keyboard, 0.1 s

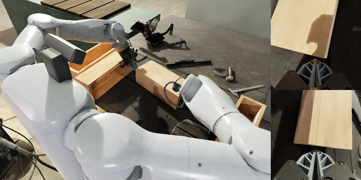R 231 624 609, 10 78 62, 55 -56 62, 0. L 2 637 845, 47 88 -5, -54 24 -81, 0. Camera 706, 0 68 73, 100 0 0

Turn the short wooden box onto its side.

R> a2 f1 s1 i1
